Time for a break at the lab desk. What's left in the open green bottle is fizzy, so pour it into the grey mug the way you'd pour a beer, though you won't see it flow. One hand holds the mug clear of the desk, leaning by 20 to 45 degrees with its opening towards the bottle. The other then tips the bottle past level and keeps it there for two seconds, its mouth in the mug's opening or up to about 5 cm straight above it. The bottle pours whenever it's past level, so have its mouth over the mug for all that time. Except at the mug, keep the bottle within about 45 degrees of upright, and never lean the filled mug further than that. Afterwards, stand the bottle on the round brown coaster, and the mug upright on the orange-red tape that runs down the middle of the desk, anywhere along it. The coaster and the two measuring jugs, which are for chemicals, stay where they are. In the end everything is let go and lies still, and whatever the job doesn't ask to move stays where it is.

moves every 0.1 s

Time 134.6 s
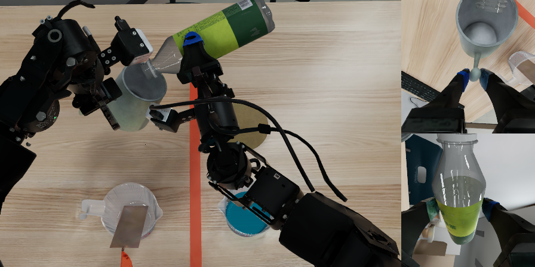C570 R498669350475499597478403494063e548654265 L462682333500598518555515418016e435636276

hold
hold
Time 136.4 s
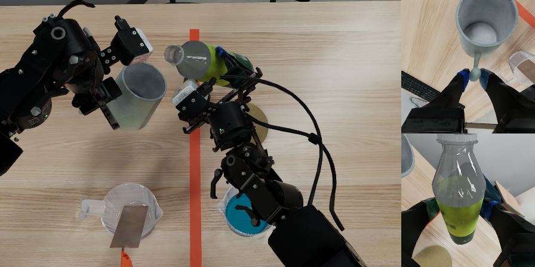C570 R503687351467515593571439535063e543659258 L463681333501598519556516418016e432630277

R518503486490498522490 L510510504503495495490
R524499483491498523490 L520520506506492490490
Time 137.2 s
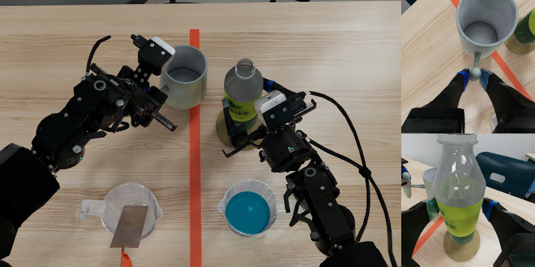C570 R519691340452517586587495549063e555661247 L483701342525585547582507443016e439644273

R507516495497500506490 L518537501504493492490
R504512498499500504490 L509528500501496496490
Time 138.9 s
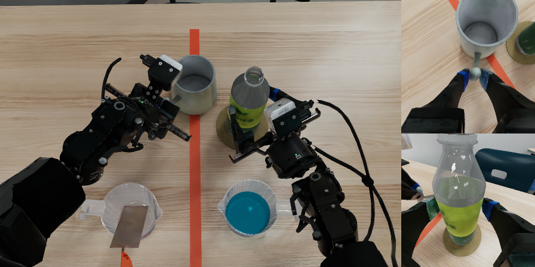C570 R521695339452516586587499549065e554661248 L486712343527582551585504448019e445649272

R500500500500500500530 L499500500501500500540
R500500500500500500525 L499501500500500500532
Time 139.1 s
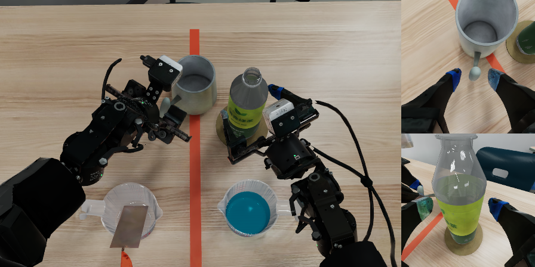C570 R521696339451517586587500550088e554661248 L486712343527582550585504448048e445649272

R502498501501501500506 L499500500500500500512
R502498501
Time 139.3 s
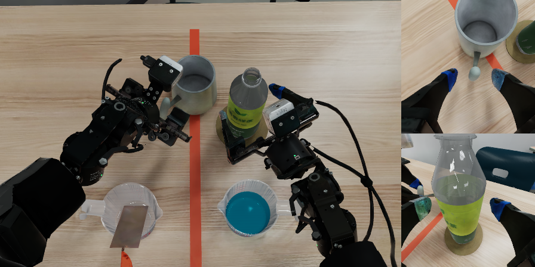C570 R521696339451517586587500550091e554661248 L486712343527582550585504448054e445649272

R502498501
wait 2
R506497492 L497491495
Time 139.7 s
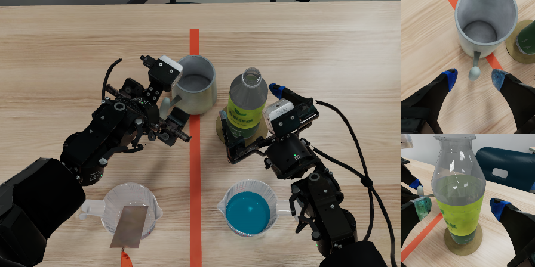C570 R520695339451516586587500550091e554661247 L486712343527582550585504447054e445648271

R510496484 L493482490
R518493473 L488469484
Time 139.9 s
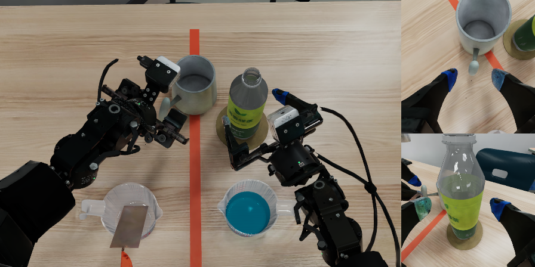C570 R523694335451516586587500549091e557660243 L485708340527582550585504447054e440648270

R522487467 L486460481
R523481466 L486454482
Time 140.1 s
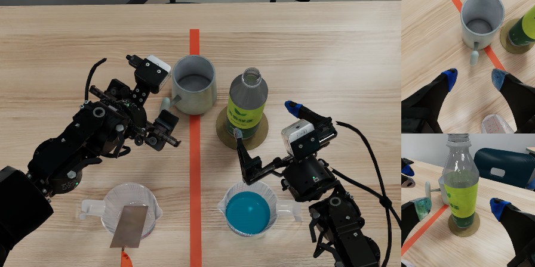C570 R528692328452516586587500549091e562659236 L482700336527582550585504448054e433646267

R522477468 L486454483
R517478476 L488461488
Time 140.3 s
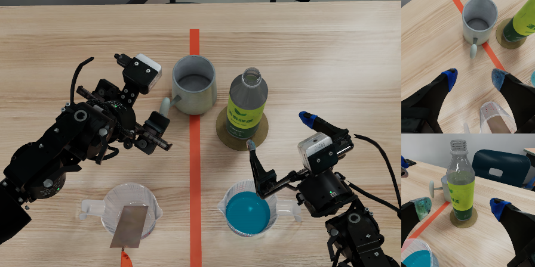C570 R532688322452516586587500549091e566656229 L479692332527583549585503447054e428643265

R513482483 L490468492
R506490492 L495481497
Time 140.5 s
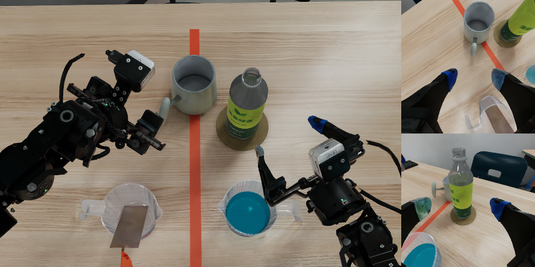C570 R534684319451516586587500549091e569654226 L477687331528582550585504447054e425642264

R503497497 L497492500
hold
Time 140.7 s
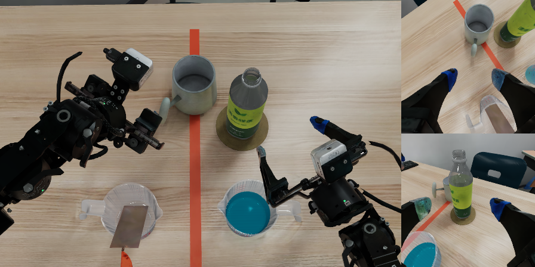C570 R534684319451516586587500549091e569653226 L477686331528582550585504447054e425641264

Le501504498
Le501504498
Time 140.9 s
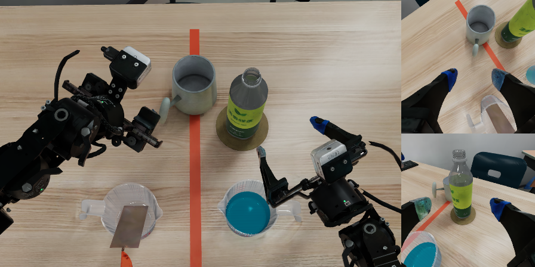C570 R534684319451516586587500549091e569653226 L476685331527582551585504448054e425641263

hold
hold
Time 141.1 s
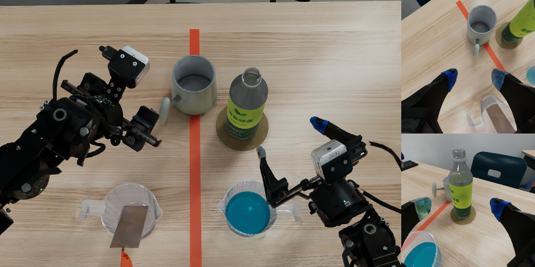C570 R534684319451516586587500549091e569653226 L476685331527582551586504448054e425642263

hold
hold
hold
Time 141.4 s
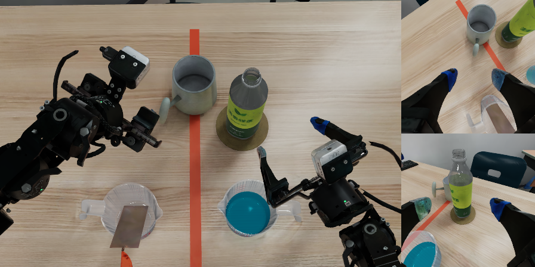C570 R534684319451516586587500549091e569653226 L476685331527582550585504448054e425642263

hold
hold
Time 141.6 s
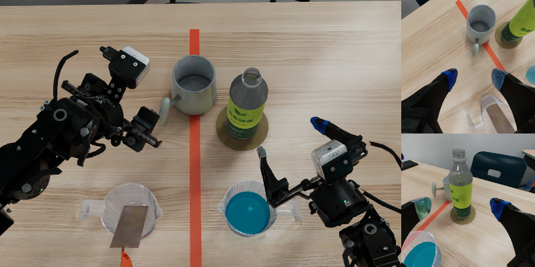C570 R534684319451516586587500549091e569653226 L476685331527582551585504448054e425642263

hold
hold
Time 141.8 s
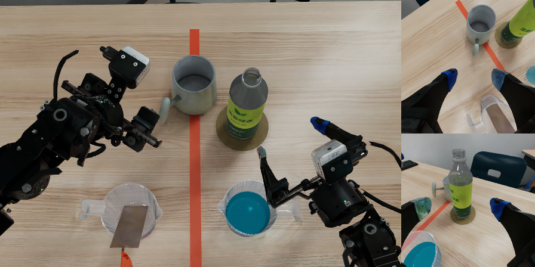C570 R534684319452516586587500549091e569653226 L476685331527582551585504448054e425642263

hold
hold
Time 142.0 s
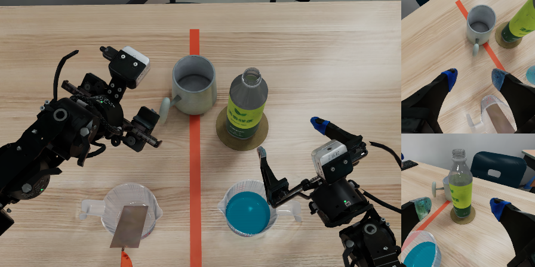C570 R535684319452516586587500549091e569653226 L476685331527582551585504448054e425642263

hold
hold
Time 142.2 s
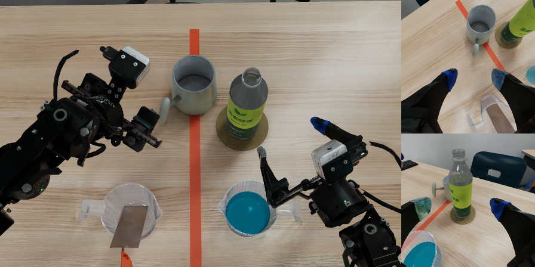C570 R535684319452516586587500549091e569653226 L476685331527582551585504448054e425642263

done
